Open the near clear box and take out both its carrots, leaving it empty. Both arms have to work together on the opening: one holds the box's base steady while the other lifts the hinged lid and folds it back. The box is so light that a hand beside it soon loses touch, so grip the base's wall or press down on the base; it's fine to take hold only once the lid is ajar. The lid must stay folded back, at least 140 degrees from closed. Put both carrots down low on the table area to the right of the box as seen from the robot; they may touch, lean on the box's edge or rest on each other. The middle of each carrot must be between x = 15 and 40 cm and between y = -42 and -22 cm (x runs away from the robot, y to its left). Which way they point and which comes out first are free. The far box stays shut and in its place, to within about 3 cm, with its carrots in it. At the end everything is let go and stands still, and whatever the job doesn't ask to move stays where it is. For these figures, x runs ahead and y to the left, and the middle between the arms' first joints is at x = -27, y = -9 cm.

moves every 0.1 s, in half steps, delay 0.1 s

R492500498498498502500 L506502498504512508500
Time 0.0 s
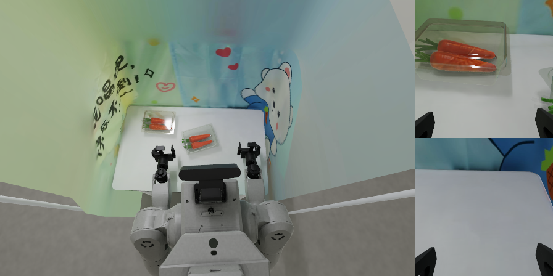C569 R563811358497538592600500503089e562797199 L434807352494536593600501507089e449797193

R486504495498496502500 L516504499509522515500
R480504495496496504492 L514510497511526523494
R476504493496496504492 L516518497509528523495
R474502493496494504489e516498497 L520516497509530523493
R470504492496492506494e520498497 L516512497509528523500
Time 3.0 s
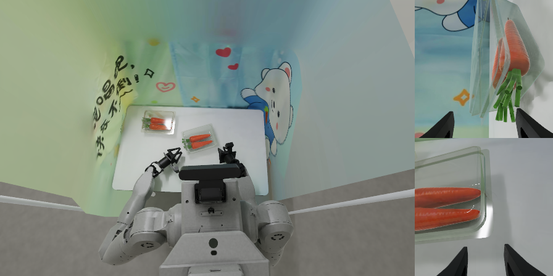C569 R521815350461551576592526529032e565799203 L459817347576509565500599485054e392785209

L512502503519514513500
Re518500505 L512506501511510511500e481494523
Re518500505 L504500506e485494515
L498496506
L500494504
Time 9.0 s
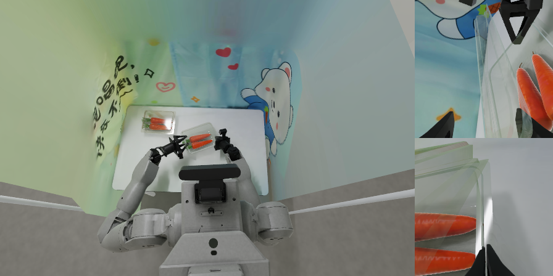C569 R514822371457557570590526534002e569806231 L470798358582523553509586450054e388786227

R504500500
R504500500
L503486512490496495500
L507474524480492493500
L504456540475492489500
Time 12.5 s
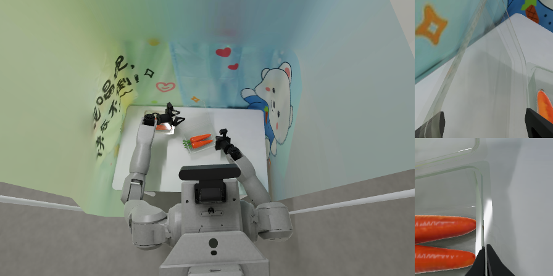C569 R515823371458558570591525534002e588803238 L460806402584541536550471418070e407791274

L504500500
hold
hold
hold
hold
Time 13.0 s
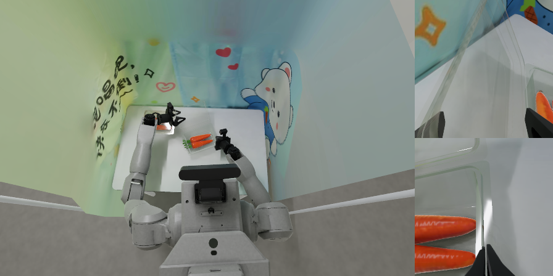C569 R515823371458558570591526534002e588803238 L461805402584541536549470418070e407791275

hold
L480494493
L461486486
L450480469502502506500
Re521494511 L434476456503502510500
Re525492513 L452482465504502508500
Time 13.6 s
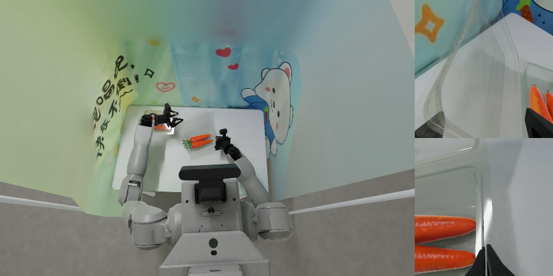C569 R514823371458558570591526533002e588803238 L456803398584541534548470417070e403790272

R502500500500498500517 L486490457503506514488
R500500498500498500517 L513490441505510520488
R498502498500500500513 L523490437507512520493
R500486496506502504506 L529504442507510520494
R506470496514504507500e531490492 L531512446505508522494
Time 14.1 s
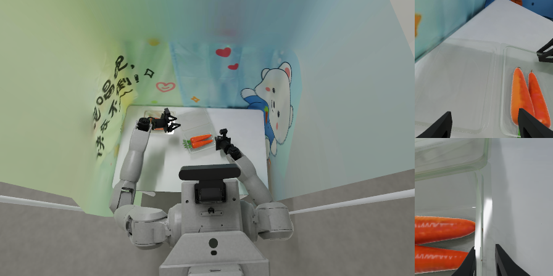C569 R515822372458557570591525534017e591802239 L456798386581550531545480413057e394787264

R510470495514504507500e533488488 L539512444505510518500
R521470483516508503506 L549516455505510514500
R522470471518512503506 L552524463503506514500
R518472465518512505500 L556524467503506512500
R518482455514514503505 L558522467505508512500e502502494
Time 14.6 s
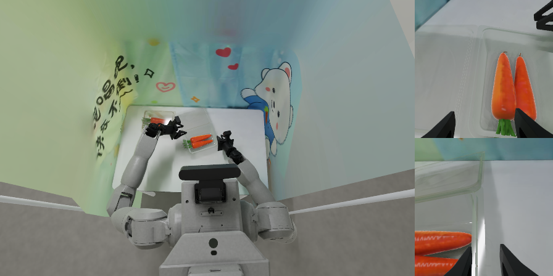C569 R519814370461544581592524531025e596800233 L467803375575560527541489410052e392787259

R527486449514518499505 L560524469505506512500e504504496
R525488447514518501500 L556522467503506512500
R525490445512520501505 L554516471505506512494
R527488445512520501505 L558518473505506512494
R523486447512518501500 L558518473505506510500
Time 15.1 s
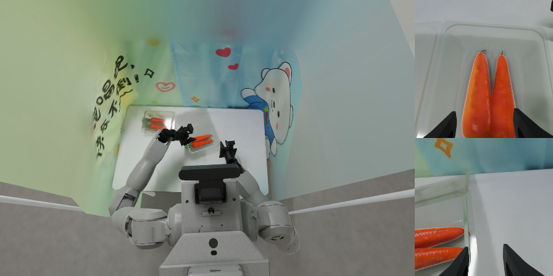C569 R526810359476533591596520518031e596797217 L481810367569568525537496407048e394789258

R521488449512518501505e488482433 L545512480504504506500
R520488455512516501505 L527506489504502504500
R516490461510514503500 L516504495504502504500
R516492469506512502500 L512502497
R509494478504508502500 L510500497
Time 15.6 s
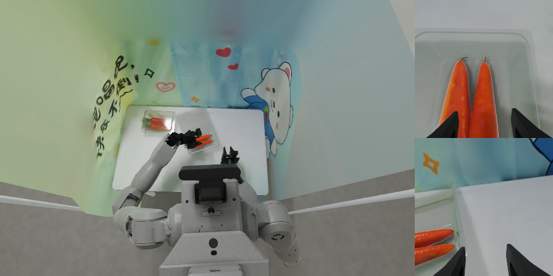C569 R532807349489523597598518506036e594793204 L490813362567571523534499406046e397791258

R507494482504506500500 L506498498
R507494484504506500500
R507492484506506502500
R505494482504506502500
R505496482504506502500
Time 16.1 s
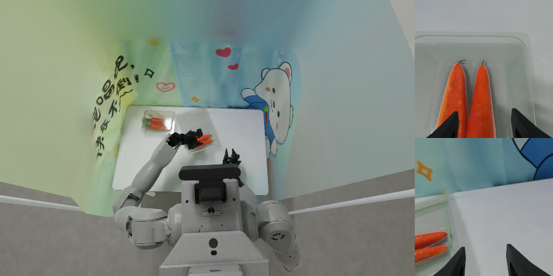C569 R534806345495519598598517502036e594791199 L491813362567571524534500406046e398791258

R503494484504504502500
R503496488
R500496494
R500496496
R500496498
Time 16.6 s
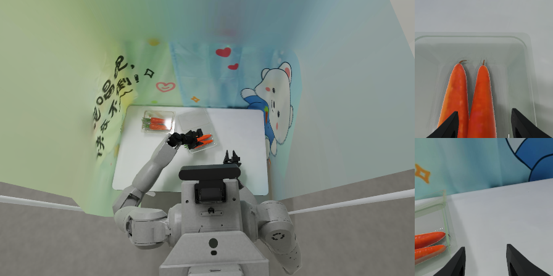C569 R535805343497517598598518500036e593790197 L491813362567571524534500406046e398791258

hold
hold
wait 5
L502514502497502512500
L504528502493502524500
L504530508490504530500
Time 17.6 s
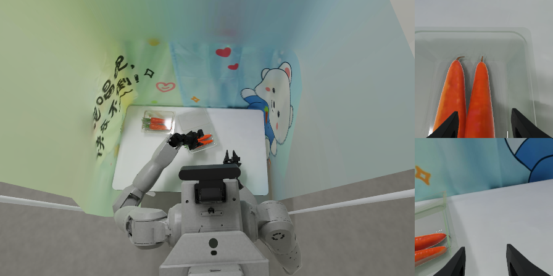C569 R535805343498517599598518499036e593790197 L492816361563575522533500406046e398790260

L497526518492502530500
L495526522494502530494
L499530516492502530494
L499530514493502522500
L510532507495498510500e556532493
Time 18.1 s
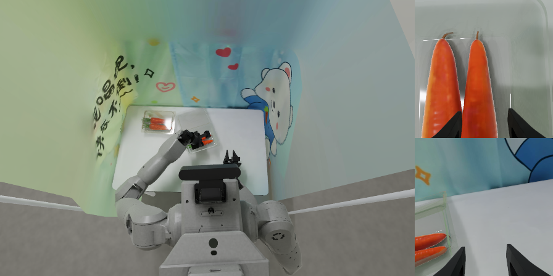C569 R535805343497517599598518499036e593790197 L491824363541590515530502405040e400788271

L514532495494500502500
L504526494496500502500
L494520504
L496514506e521514487
L496516504e525518483
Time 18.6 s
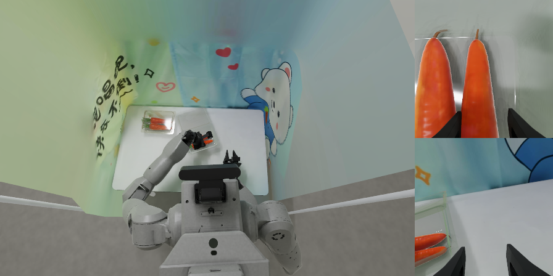C569 R535805343497517599598518499036e593790197 L493830363538592513530501405040e408793270

L502520496
L504518494
L498510500
L498502502e510506495
L498500502500500500461e510506497
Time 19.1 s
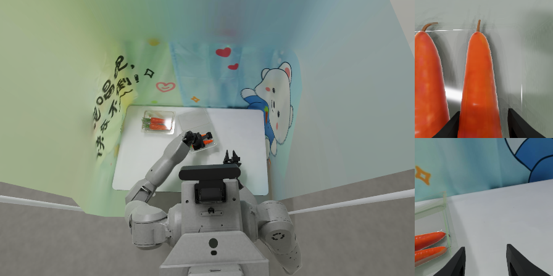C569 R535805343497517599598518499036e593790197 L493833363537592513530501405040e411795268

L500500500500500500461
L500500500500500498474
L498500502498500498474
L496500502498500500474
L498500502
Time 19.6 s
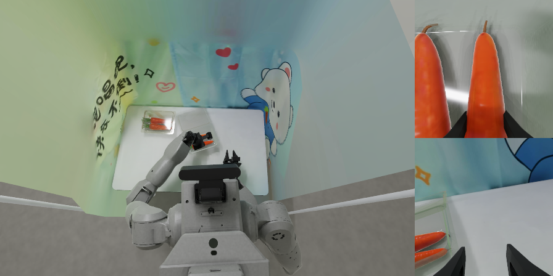C569 R535805343497517599598518499036e593790197 L493833363537592513530501405027e412796267

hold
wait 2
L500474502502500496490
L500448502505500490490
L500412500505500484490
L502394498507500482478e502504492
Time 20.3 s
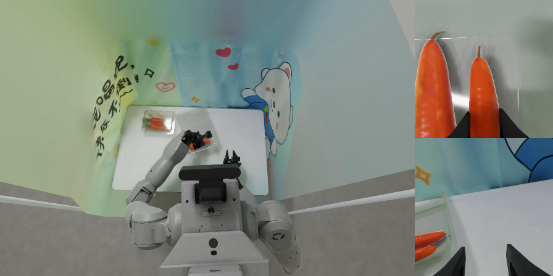C569 R535805343497517599598518499036e593790197 L493827363542590513530500405013e412796267

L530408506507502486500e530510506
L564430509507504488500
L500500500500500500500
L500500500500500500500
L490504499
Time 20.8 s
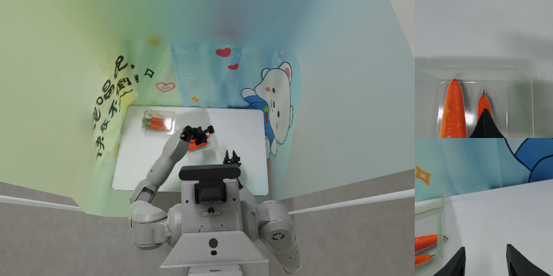C569 R535805343497517599598518499036e593790197 L498812364550585516529501404000e416797269

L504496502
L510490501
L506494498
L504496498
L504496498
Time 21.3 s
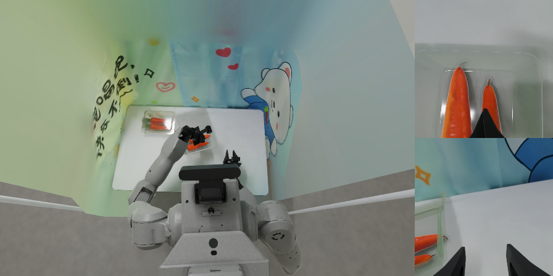C569 R535805343497517599598518499036e593790197 L496812365548586517530501405000e414796268

L504498498
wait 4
L484508493500500502540
L469516484498498504540
L461520480498498504540
L459526482498498504522e500512460
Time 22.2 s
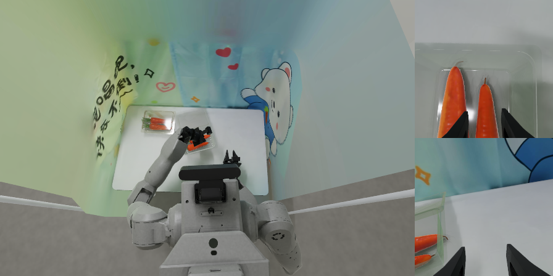C569 R535805343498517599598518499036e593790197 L495813363548586516530501405035e414797267

L465520486498498504509e512514463
L483514489
L495510486
L488508491
L486508491e513510479
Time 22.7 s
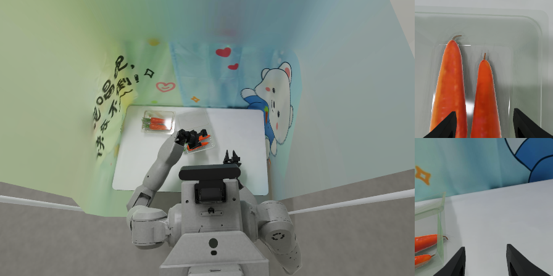C569 R535805343498517599598518499036e593790197 L488816361545588516531501405049e413798260

L484510491e517512477
L484510493500498502500
L490510491
L492506496
L494504498e508504492
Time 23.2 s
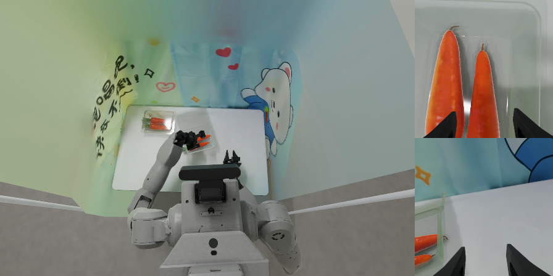C569 R535805343497517599598518499036e593790197 L485818359545588516531501405049e415799257

L496502498e508504494
L496502500
hold
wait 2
L498522502496498506495
L496542504493498512495
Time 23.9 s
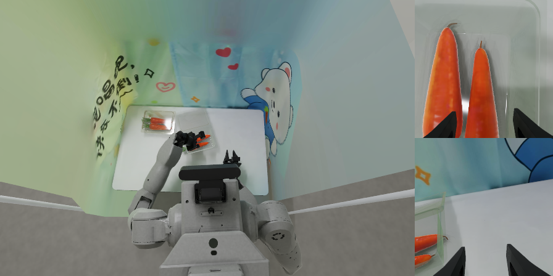C569 R535805343498517599598518499036e593790197 L485819359544588516531501405049e415800256

L498534504495500510500
L500528500498500506500
L498528502e527510489
L498530502498500504500e531512488
L506530496
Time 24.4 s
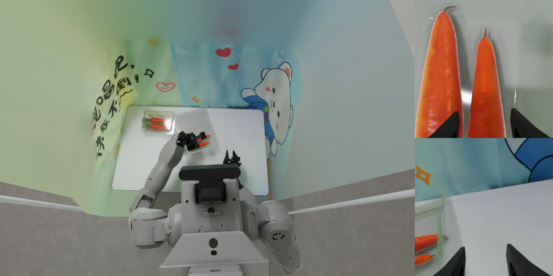C569 R535805343498517599598518499036e593790197 L484826360538591514532502405045e417800257

L504518496
L500514500
L498516500
L500520498e525510487
L502520496e529510486
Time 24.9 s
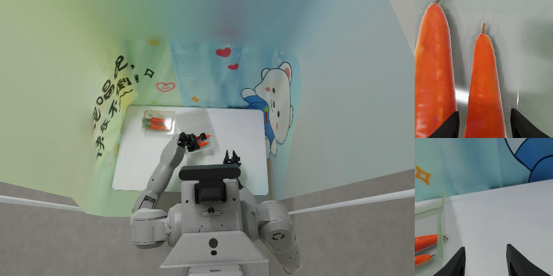C569 R535805343498517599598518499036e593790197 L484830359538591513532501405045e420801255

L504518496
L502512498
L500506500
Le510502499
L498502500500500502460
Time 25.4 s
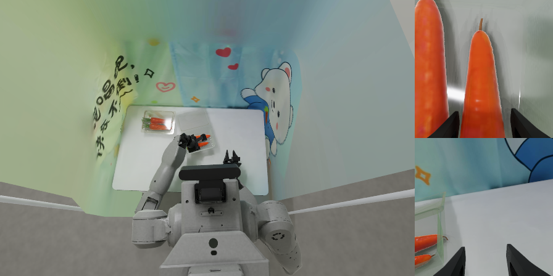C569 R535805343498517599598518499036e593790197 L485833359538592513532500405045e424803253

L500502500500500500460
L500504498500500500471
L498504498500500500474
L500504498498500500474
L500502498498500500474
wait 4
L500476500502500496490
L500452500504500492490
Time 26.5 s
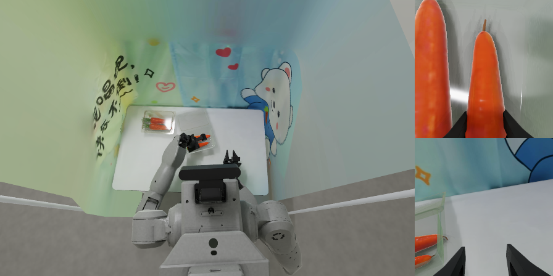C569 R535805343498517599598518499036e593790197 L484832359539591513532500405027e425803253

L500418502507500486490
L504390504509502482490
L525396513511502485490
L549412521509504488490
L569448522506504492490
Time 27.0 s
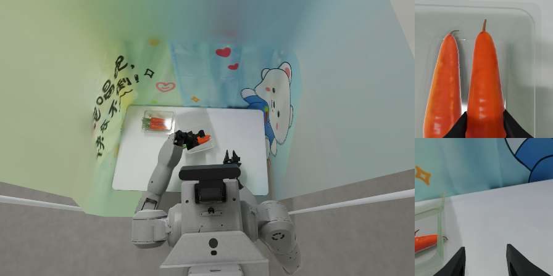C569 R535805343498517599598518499036e593790197 L487814359548586516531500405027e425803255

L583478521504506496490
L581496518
L549498515
L547492519504502498490
L561496519
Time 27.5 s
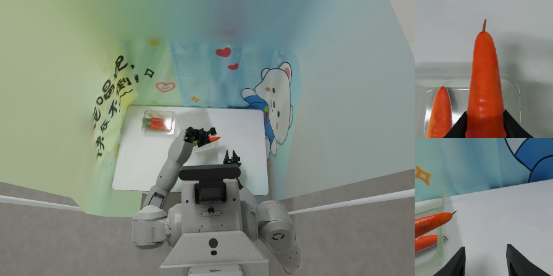C569 R535805343498517599598518499036e593790197 L504812362552584513527499404027e434803262

L571498524504504500490
L557492511
L553492517
L559496521502502500490
L571498526502504500490
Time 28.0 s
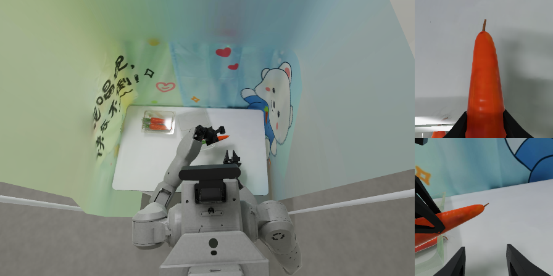C569 R535805343498517599598518499036e593790197 L517813365552584513525499403027e443803267

L557490513e555498515
L553494515504502500490e558498509
L561504517504502500490
L571510518502504500490
L569522516500504504490
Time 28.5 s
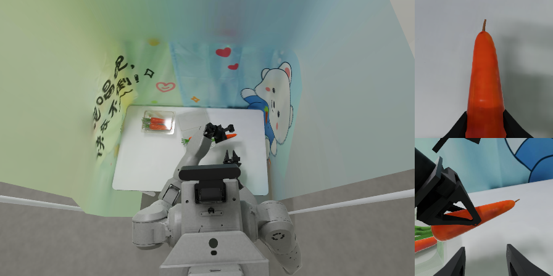C569 R535805343498517599598518499036e593790197 L531816369552585511522499402027e455802271

L559532517502504506490
L541530516502502506490
L533536512502500508490
L531550512501500510490
L526534509500502506490
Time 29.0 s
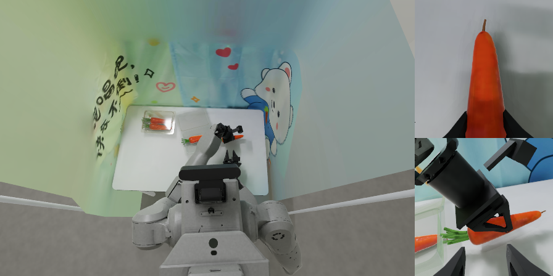C569 R535805343498517599598518499036e593790197 L543827371547588509520499402027e464800274

L518526505500502504490
L511524511
L507514510
L504504506
L498502502500500500520
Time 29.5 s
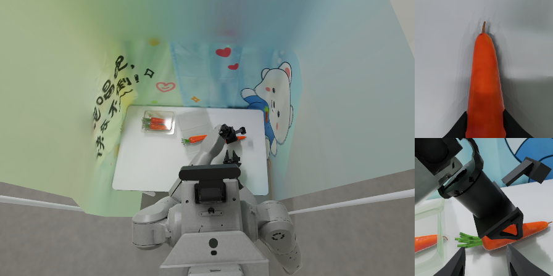C569 R535805343498517599598518499036e593790197 L547833372545589509519500402027e468799275

L498500502502500500520
L498502502502500502518
hold
L500496502
hold
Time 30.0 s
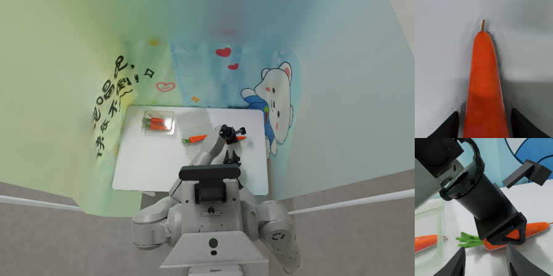C569 R535805343498517599598518499036e593790197 L547834372545589509519500402045e468799275

hold
L498474502500500496500
L494450500500498494500
L486416501503498488500
L480398503505498486500
L446412507505494486500
L419434508505492486500
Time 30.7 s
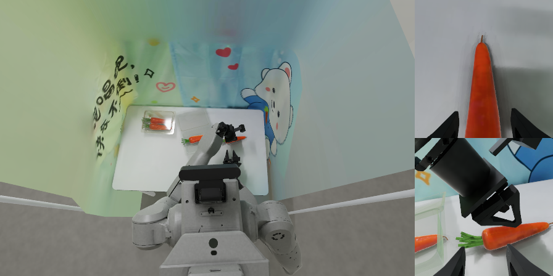C569 R535805343498517599598518499036e593790197 L544818371551586511520501402045e464800275

L408472505503492490500
L414500499500494494500
L424510496500496496500
L454506493
L454500497500498496505
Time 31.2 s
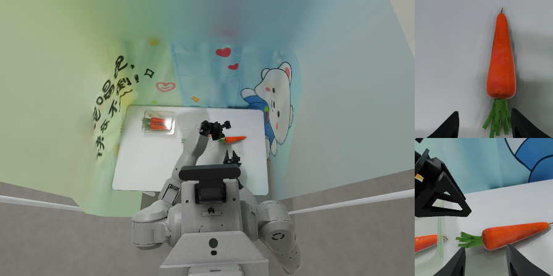C569 R535805343498517599598518499036e593790197 L524812373555582516526502403045e453802271

L440498501500496494505
L424498504500494494500
L446506501
L450506497500498496500
L442502499500498494500
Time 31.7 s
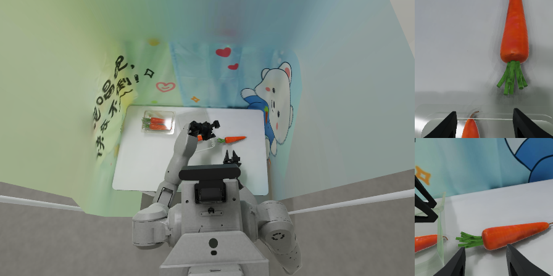C569 R535805343498517599598518499036e593790197 L510812374557580518529501404049e446803267

L428500498500496494500
L446504501
L454508495500498498500
L456510492
L457510490500498496500
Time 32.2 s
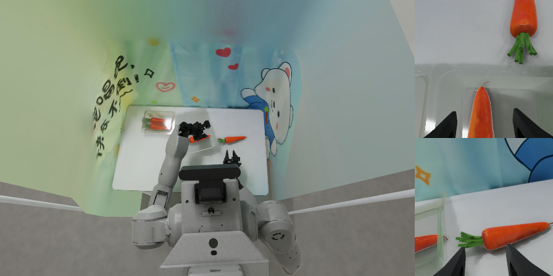C569 R535805343498517599598518499036e593790197 L497813374559578520530501405049e440804264

L456512494
L470508494e468498490
L480506493e468496494
L478504495
L482504497
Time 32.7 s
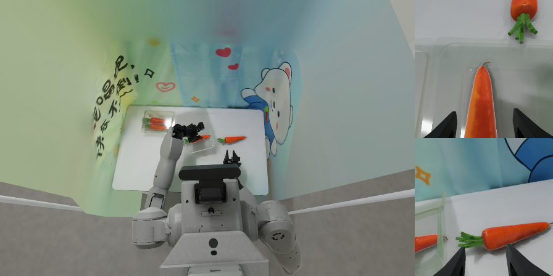C569 R535805343498517599598518499036e593790197 L489815373560577520531501405049e435804260

L488504495
L486504495
L482504497
L482504497e474496497
L490502497e478496499
